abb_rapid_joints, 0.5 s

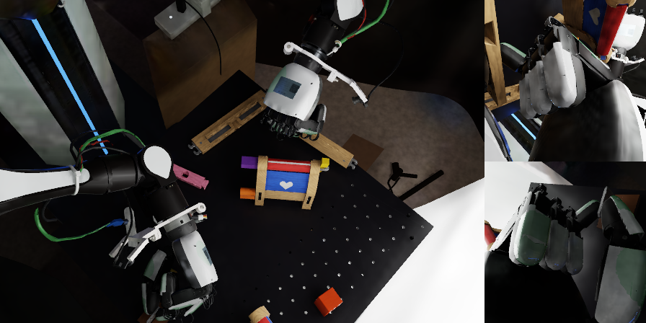R joints -34 -91 69 -91 -78 -20, 466 -213 48, 5 -63 -77, -100 -9 0, 1, tips 38 85 66, 39 58 70, 23 75 4, 40 72 -8, 55 70 -19. L joints 43 -53 78 76 -57 32, 417 209 48, -1 1 -100, 8 -100 -1, 9, tips 19 -89 78, 18 -52 80, 14 -73 18, 31 -73 7, 48 -74 -3. Camera 647 -201 913, -28 30 -91, 73 68 0
T_ROB_R: MoveAbsJ [-33.6,-91.4,69.3,-90.6,-78.3,-19.9], vmax, fine, tool0;
T_ROB_R: g_MoveTo 1.3;
T_ROB_R: Set_thumb [38.2,84.6,66.3];
T_ROB_R: Set_index [38.6,58.4,69.6];
T_ROB_R: Set_middle [23.3,74.6,4.4];
T_ROB_R: Set_ring [40.0,72.2,-7.7];
T_ROB_R: Set_little [55.1,70.5,-19.5];
T_ROB_L: MoveAbsJ [43.4,-53.4,77.9,75.9,-56.7,31.9], vmax, fine, tool0;
T_ROB_L: g_MoveTo 9.0;
T_ROB_L: Set_thumb [18.7,-89.2,78.4];
T_ROB_L: Set_index [17.7,-52.4,79.6];
T_ROB_L: Set_middle [14.2,-73.1,17.6];
T_ROB_L: Set_ring [30.8,-73.5,7.4];
T_ROB_L: Set_little [47.7,-73.6,-3.0];

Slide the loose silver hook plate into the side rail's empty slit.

T_ROB_R: MoveAbsJ [-33.5,-91.2,69.2,-90.5,-78.6,-20.0], vmax, fine, tool0;
T_ROB_R: g_MoveTo 0.0;
T_ROB_R: Set_thumb [38.2,84.8,66.4];
T_ROB_R: Set_index [38.6,58.3,69.6];
T_ROB_L: MoveAbsJ [40.9,-51.2,76.4,77.4,-56.4,30.1], vmax, fine, tool0;
T_ROB_L: g_MoveTo 0.0;
T_ROB_L: Set_thumb [18.6,-89.8,78.6];
T_ROB_L: Set_index [17.7,-52.2,79.7];
T_ROB_L: Set_middle [14.2,-73.1,17.7];
